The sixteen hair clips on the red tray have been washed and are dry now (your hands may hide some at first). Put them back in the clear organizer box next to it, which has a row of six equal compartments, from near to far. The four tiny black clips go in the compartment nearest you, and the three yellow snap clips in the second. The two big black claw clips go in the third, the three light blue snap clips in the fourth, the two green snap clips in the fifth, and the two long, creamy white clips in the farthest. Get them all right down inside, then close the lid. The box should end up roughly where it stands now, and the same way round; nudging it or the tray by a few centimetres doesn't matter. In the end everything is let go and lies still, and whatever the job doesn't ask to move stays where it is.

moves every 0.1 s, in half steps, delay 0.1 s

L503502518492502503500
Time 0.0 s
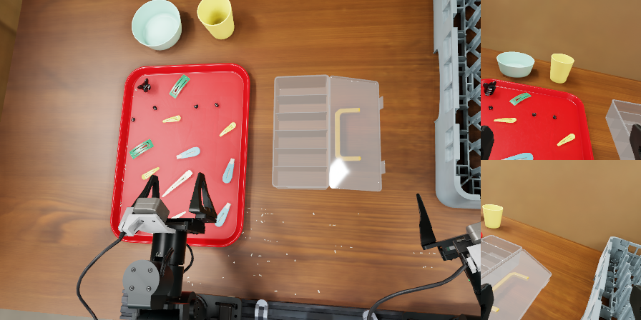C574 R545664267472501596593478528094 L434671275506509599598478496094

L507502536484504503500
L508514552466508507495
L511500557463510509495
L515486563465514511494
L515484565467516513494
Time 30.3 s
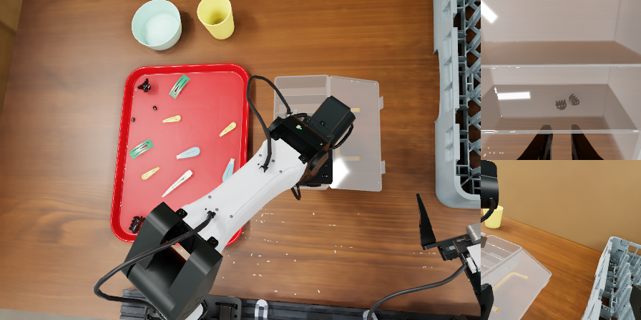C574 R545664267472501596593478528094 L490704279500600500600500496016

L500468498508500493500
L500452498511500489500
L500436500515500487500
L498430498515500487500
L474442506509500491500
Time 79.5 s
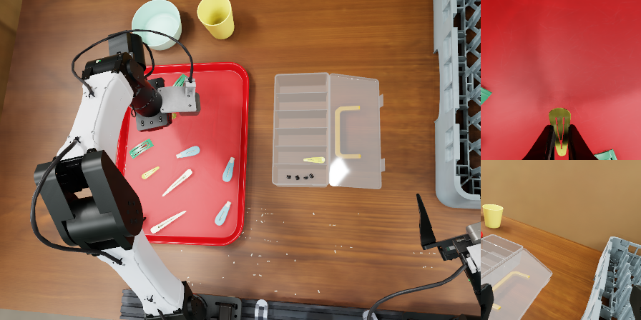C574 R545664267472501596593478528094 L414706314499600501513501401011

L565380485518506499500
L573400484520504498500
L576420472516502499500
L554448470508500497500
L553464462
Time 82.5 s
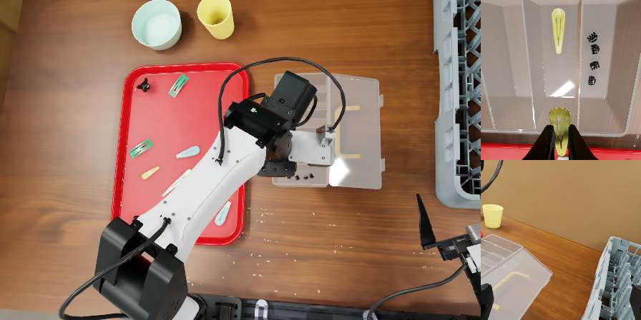C574 R545664267472501596593478528094 L480694287505600506495506400011

L521484510508496497500
L517484509508498499500
L511482509508498499500
L509482511508498499500
L507482511508496499500
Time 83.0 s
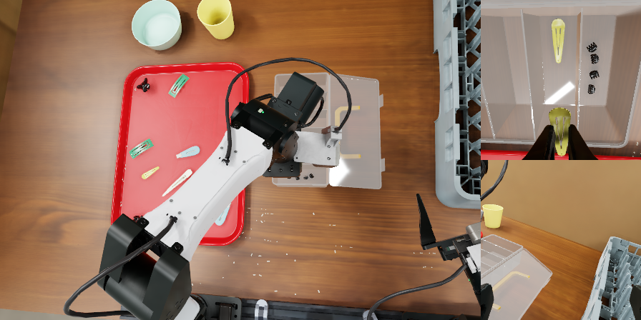C574 R545664267472501596593478528094 L482695287506600506495506400011

L507482511508496499500
L505484508508498499500
L502488506
L500490504
L500490502
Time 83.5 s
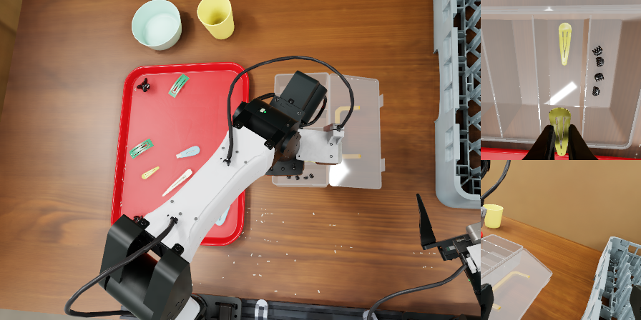C574 R545664267472501596593478528094 L483694288505600508496508400011

L500490502
L500490502
L500490500
L500492500
L500494500
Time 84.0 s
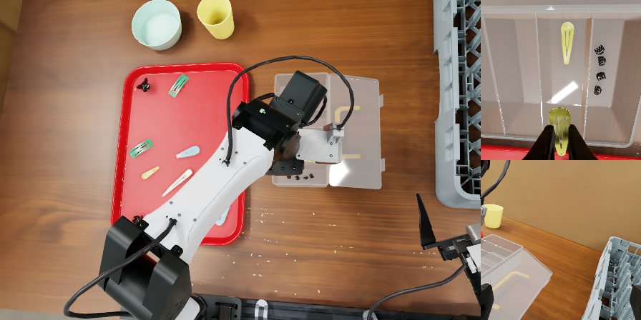C574 R545664267472501596593478528094 L483693289506599510496510401011

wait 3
L500514500496500502500
L500526502492500505500
L498538502489500507500
L498550504485500509500
L496560500483500511500
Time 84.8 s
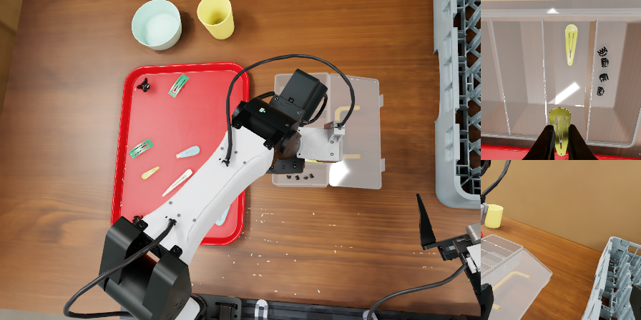C574 R545664267472501596593478528094 L483694290505599509496510401011

L496562498483500511500
L496556496485500509500
L496552496487500509500
L496538496489500507514
L496530498490500505505
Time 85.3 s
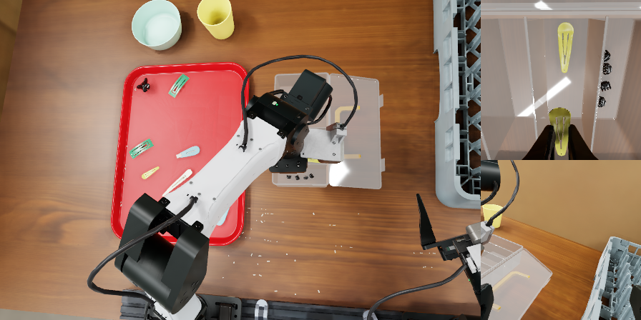C574 R545664267472501596593478528094 L483702289501600502496502400017

L496524500492500503500
L496522498492500503500
L496524496492500505500
L498524496492500505500
L498520496494500502500
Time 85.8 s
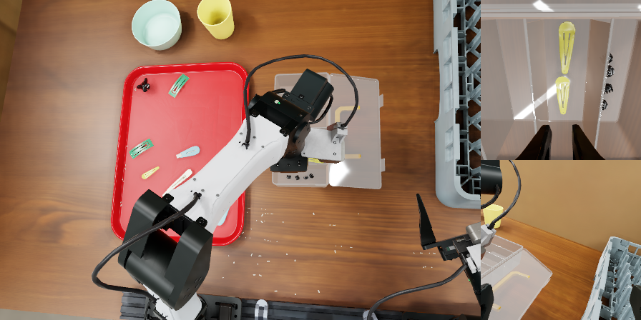C574 R545664267472501596593478528094 L483702290500600502496502400017

L498500498498500500500
L500482500504500496500
L500464500508500493500
L500448502511500491500
L502430502515500489500
L500424500517500487500
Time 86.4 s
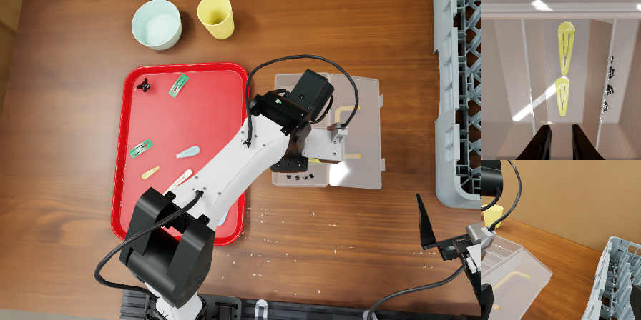C574 R545664267472501596593478528094 L483701290501600503496503400017

L478430498513498491500
L455438493508494495500
L427460492502488498500
L411478491502484500500
L421490484500488500500
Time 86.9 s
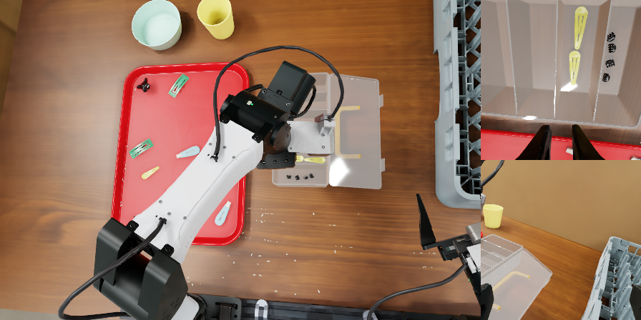C574 R545664267472501596593478528094 L477690291505599510501510400017

L422498482500488500500
L416502482500488502500
L408504483500486502500
L437500487502492500500
L439502487502492500506
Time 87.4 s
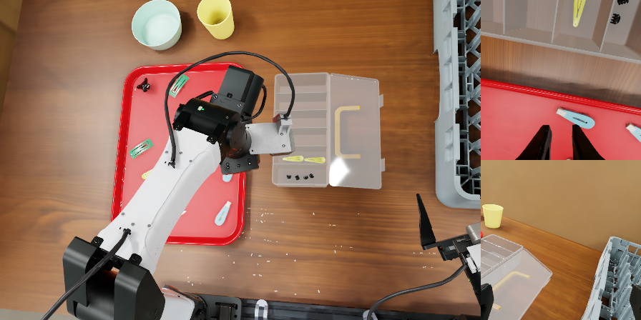C574 R545664267472501596593478528094 L460691290502600508513508401017

L429504486502490500506
L410508483500484502500
L439502485502490500500
L441502487502492500500
L431506485502490502500
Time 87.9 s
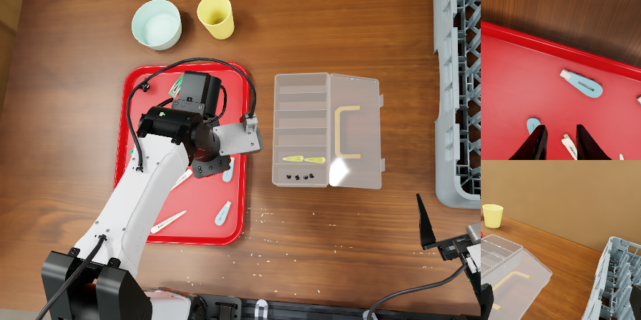C574 R545664267472501596593478528094 L447692289501600509523508403022

L412508483500486502500
L440504483500492500500
L441504485502494502505
L433508485502492502505
L416510480500486502500
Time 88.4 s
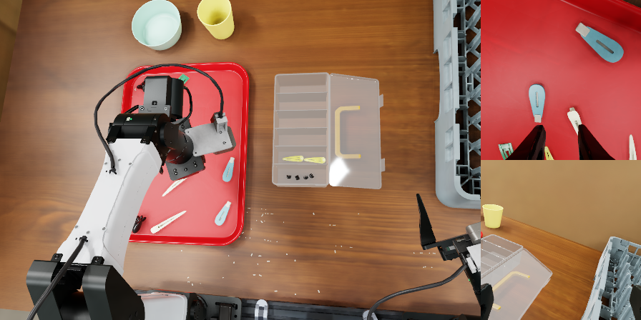C574 R545664267472501596593478528094 L433694289499600508533508406026

L442508480500492500500
L444512482500492500500
L436520483500492502500
L424526482500488500500
L434534477496490500500
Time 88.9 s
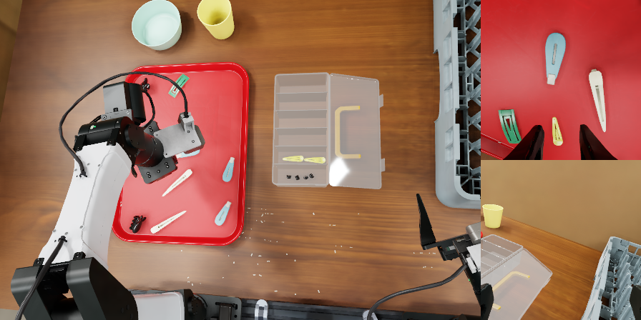C574 R545664267472501596593478528094 L418696289497599511543511410027

L448540476494492500500
L462540477492494499500
L468536476492494499500
L480528479494498498500
L486526479
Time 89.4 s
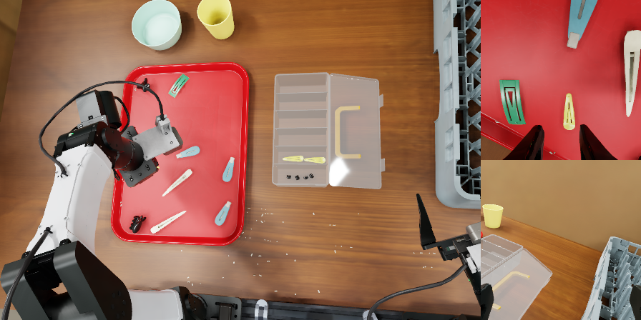C574 R545664267472501596593478528094 L407700288496599510550511414027

L488528479494500498500
L488530479494500498500
L488530479494500498500
L488528479494500498500
L488526479494500498500
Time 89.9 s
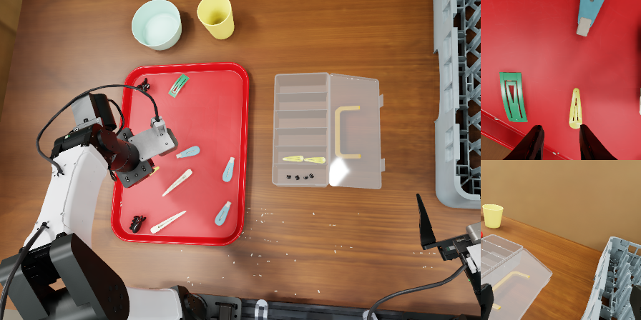C574 R545664267472501596593478528094 L404702288495599511551512415027

L492524479494500496500
L496522478494502496500
L500520480494502496500
L505516482
L505516482
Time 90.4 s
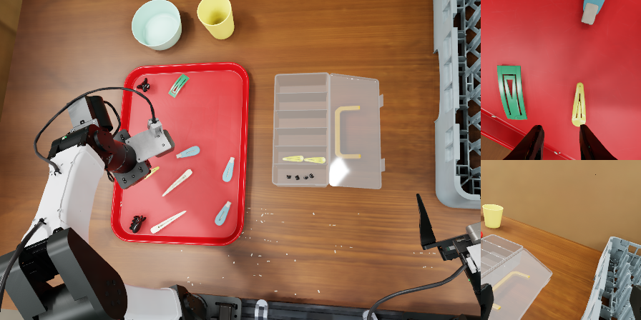C574 R545664267472501596593478528094 L402704288495599510551511415027

L505514482
L505514482
L503512486
L503508492
L502504496
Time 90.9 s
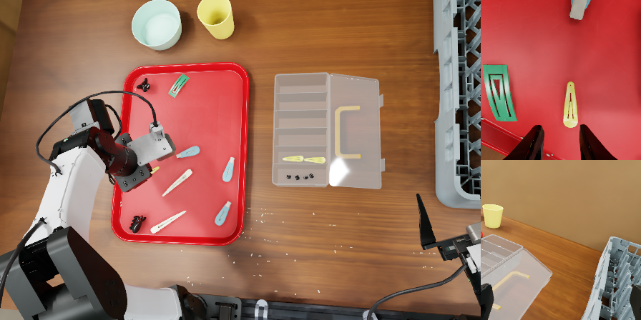C574 R545664267472501596593478528094 L402705286496600508551509414027

L502502498
hold
hold
hold
L500510498498498500500
L500518496496498498500
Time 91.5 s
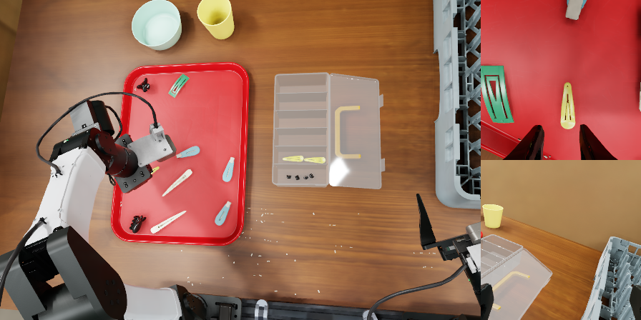C574 R545664267472501596593478528094 L402706286497600508550508414027

L502528494492496499500
L502528494492496497500
L500520496494496498500
L500516498
L498514500496496498500
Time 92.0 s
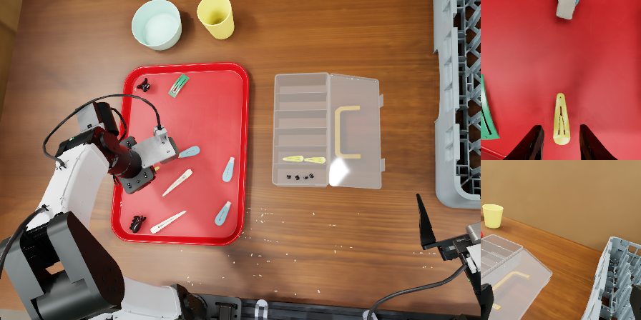C574 R545664267472501596593478528094 L403710285498600504551504414027

L500518498494498498500
L500514498494498498500
L498510502
L498510504496498498500
L496508506
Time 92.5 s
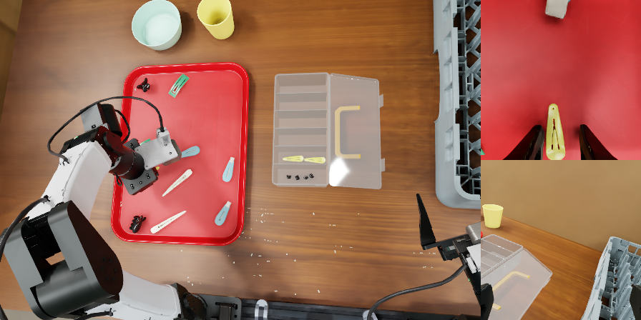C574 R545664267472501596593478528094 L403714284500600500551500414027

L496506506
L496506506
L496506506
L496506506
L496506506
L496506506
L496506506
L496506506
L496506506
L496506506
L496506506
L496506506
L496506506
L496504506
L497504508
L497504508498496500495
L497504508498496500495
L497504508500498502494
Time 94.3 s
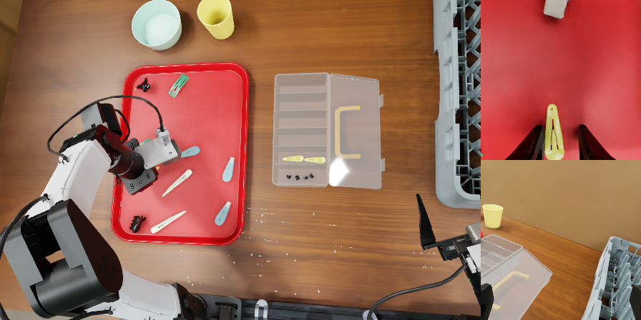C574 R545664267472501596593478528094 L403714284501600499551499414024

L495504510500498502494
L495504510500498502494
L493504513500498502494
L493504513502498502494
L493504513502498502495
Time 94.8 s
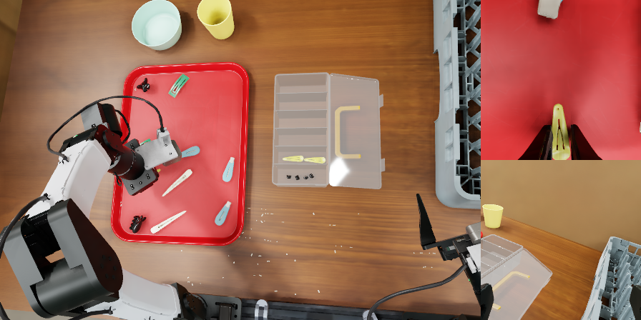C574 R545664267472501596593478528094 L403714283501600498551498414014

L493504513500498502495
L493504513500496502495
L493504513502496502495
L493490513506498504507
L493478513508498505500
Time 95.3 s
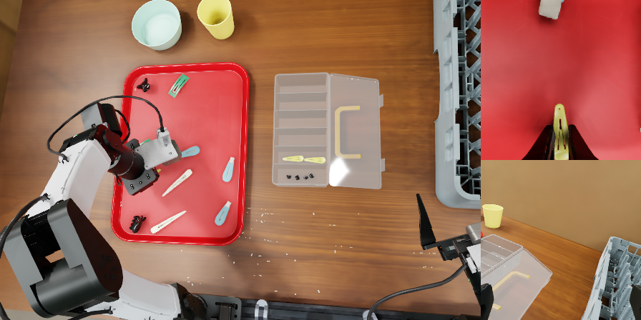C574 R545664267472501596593478528094 L403714283501600498551498414012

L493454513517498509500
L493428513525496512500
L507408511523500510500
L519406513515504507500
L541406511508510503500
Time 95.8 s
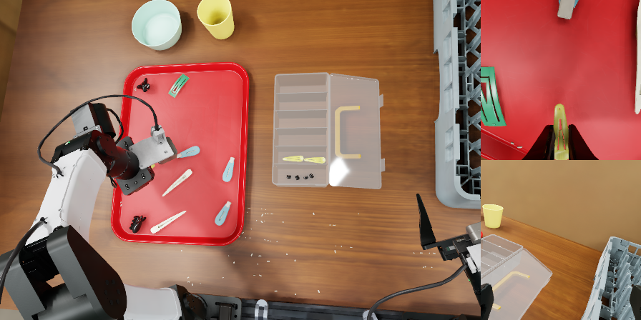C574 R545664267472501596593478528094 L403706284498600506551506414012

L554394526510516503500
L567400535516516505500
L573418536516514505500
L578436528512512503500
L580450524510510501500
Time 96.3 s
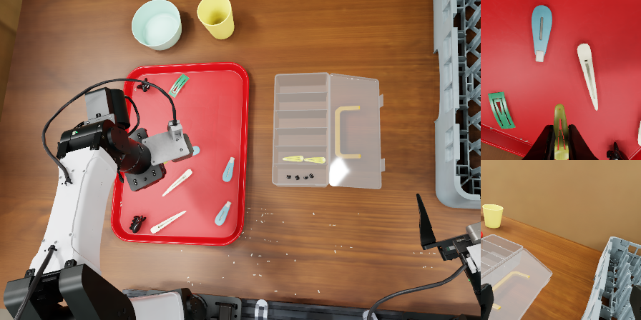C574 R545664267472501596593478528094 L417693284499600506538505408012

L582456526512510501500
L582460524514510501500
L584462522512510499500
L586462521512508499500
L588464523512508499500
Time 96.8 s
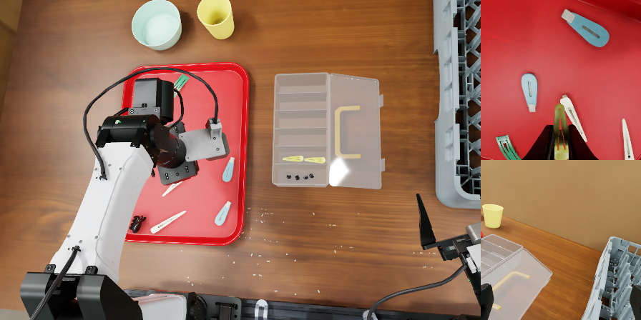C574 R545664267472501596593478528094 L434691286501600506526506404012

L590470521510508499500
L588476519508508499500
L588482519506508500500
L588486517504510500500
L590486517506510500500
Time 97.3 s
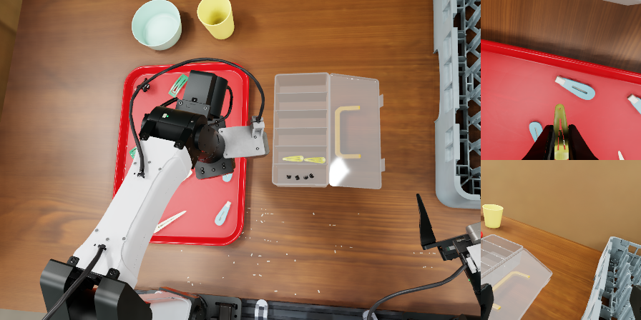C574 R545664267472501596593478528094 L453689288503600508514508401012

L589486515506510500500
L589490513506510498500
L591492515506510498500
L585494513504508498500
L579494512506508498500
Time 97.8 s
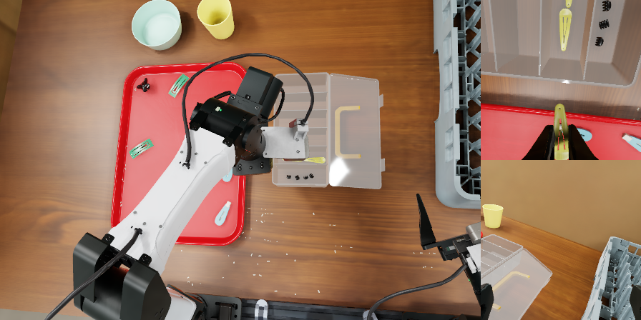C574 R545664267472501596593478528094 L472691289504600507501507400012

L569492511506506498500
L561492511506504498500
L551490514506502498500
L537488513506500498500
L535486511508498495500
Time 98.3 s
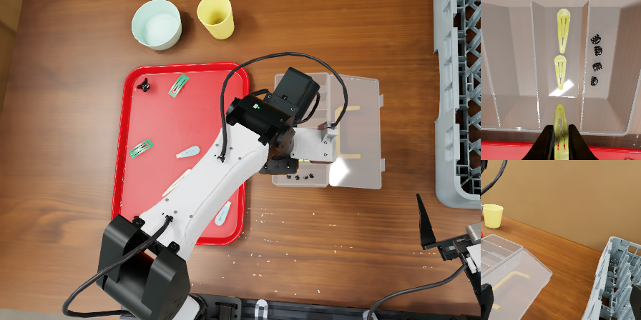C574 R545664267472501596593478528094 L480693288504600506496506400012

L535486511508498495500
L537488511506498498500
L535488509506498498500
L535488509506498498500
L533486509506498498500
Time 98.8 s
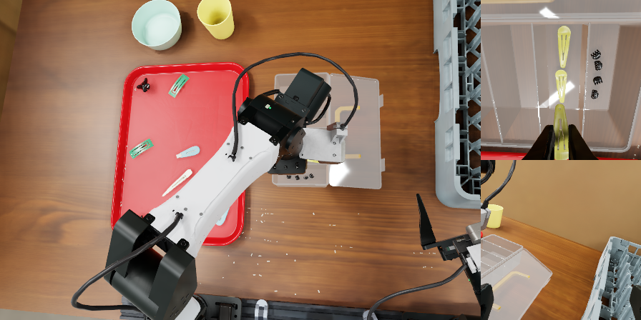C574 R545664267472501596593478528094 L484694288505600506495506400012

L531486512506498498500
L523486512506498498500
L519484511506498498500
L519484511508498497500
L519482511508498497500
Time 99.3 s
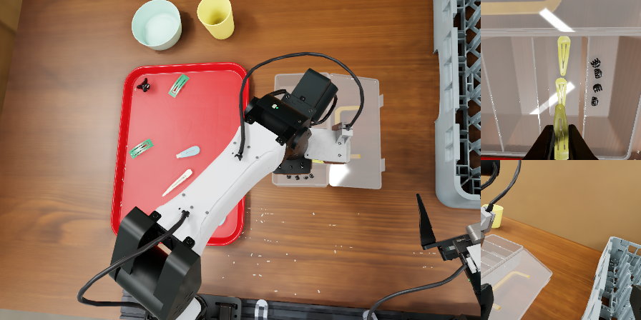C574 R545664267472501596593478528094 L486695288505600506495506400012

L517484511506498498500
L513486509506498498500
L504492506
hold
hold
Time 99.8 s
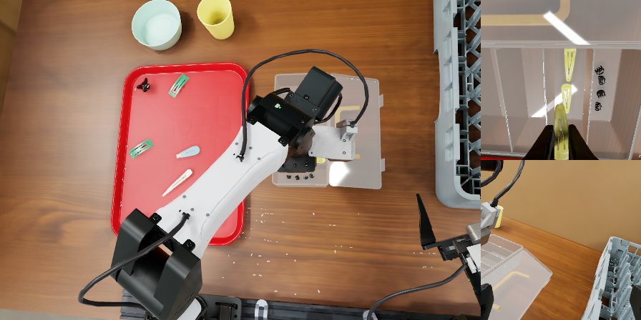C574 R545664267472501596593478528094 L488693289507599508496508400012

hold
hold
hold
hold
hold
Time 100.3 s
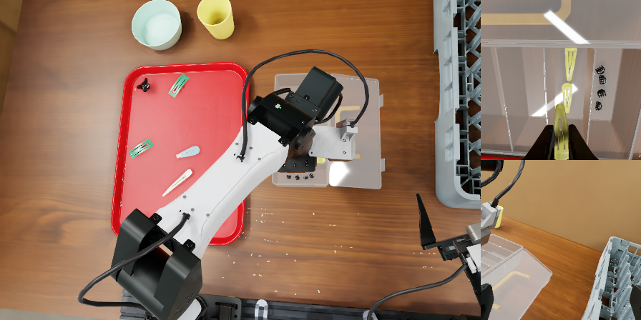C574 R545664267472501596593478528094 L488693289506599508496509400012

L500510500498500502500
L498522500494500504500
L498534498492500507500
L494544496489502509500
L494548494489502509500
L496546496489502509500
L496540496490502507500
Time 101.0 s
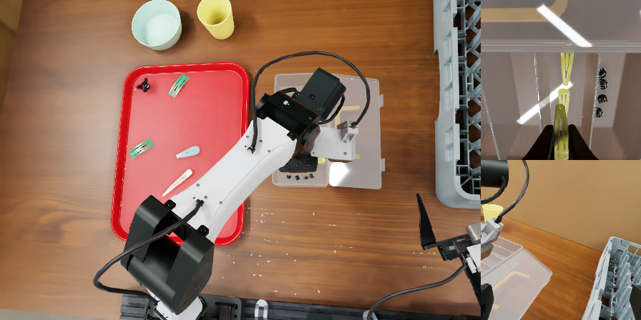C574 R545664267472501596593478528094 L488699289502600504496504400012

L496536498490502507500
L496524498494502504514
L496516498496502502505
L496510496
L496508496
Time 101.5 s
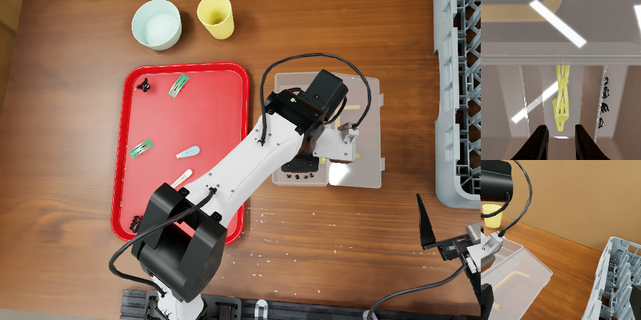C574 R545664267472501596593478528094 L488703289500600501496501400019

L494508496
L494508496
L494508496
L496498496498500500500
L498486496502502498500
L498468498506502496500
L498452498510500493500
L500434500513500489500
L500422502517500487500
L479430510513498491500
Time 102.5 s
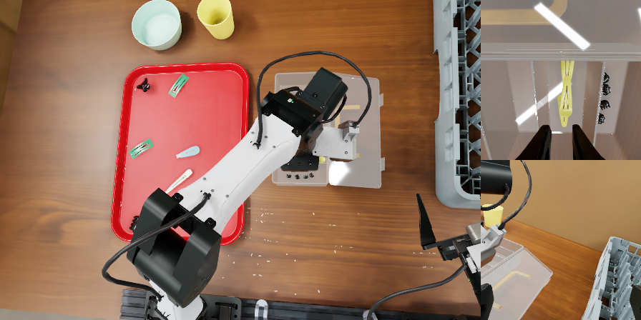C574 R545664267472501596593478528094 L489699290502600504495504400017

L457442515508494493500
L434460525504488498500
L421466538504480496500
L436468531506484496500
L436472529506484496506
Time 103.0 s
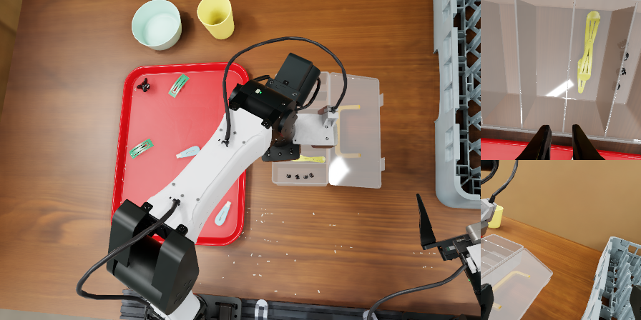C574 R545664267472501596593478528094 L479694295504600507504507400017

L434474529506482496506
L424478534504480496500
L420480534504478496505
L425480536506478496505
L427482538506478496500
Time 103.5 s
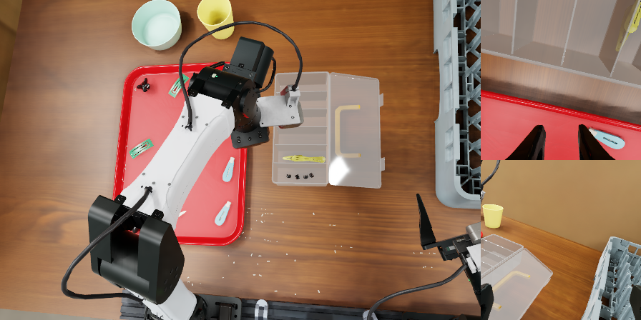C574 R545664267472501596593478528094 L462693303502600508520508402027

L427482542504478498505
L425486544504478498505
L425494544502478498500
L423502538500478498506
L423502538500478498505
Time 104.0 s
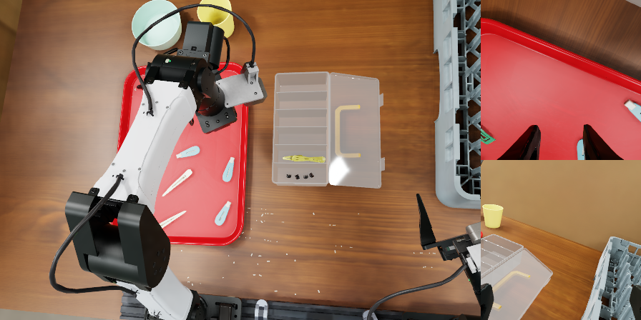C574 R545664267472501596593478528094 L448692311501599511535510407033

L423500538500478498500
L423498540500478498505
L423500540500478498505
L425500538500478498500
L423502538500476498505
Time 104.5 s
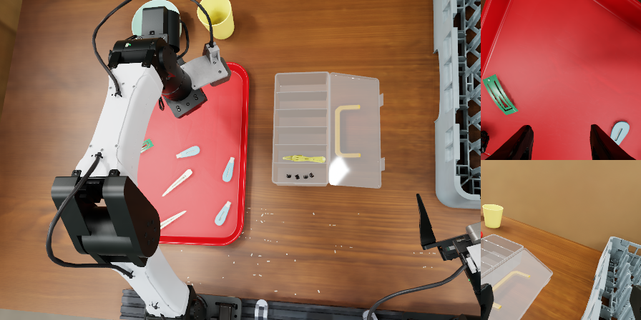C574 R545664267472501596593478528094 L432693320499599512550510414041

L423502538500476498505
L423502538502474498500
L423506538502474498500
L423510538500472498500
L427512536500472498500
